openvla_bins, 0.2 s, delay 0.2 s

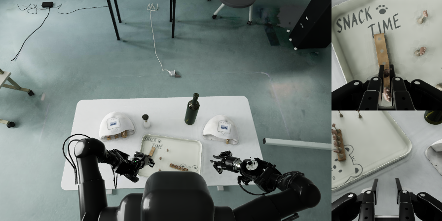R 270 275 1147, -52 2 85, 59 -71 38, 29. L -100 275 1205, 26 6 96, 84 48 -26, 10. Camera 1235, 0 -47 -88

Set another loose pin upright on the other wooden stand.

128 128 128 128 128 128 89 129 128 128 128 128 128 20
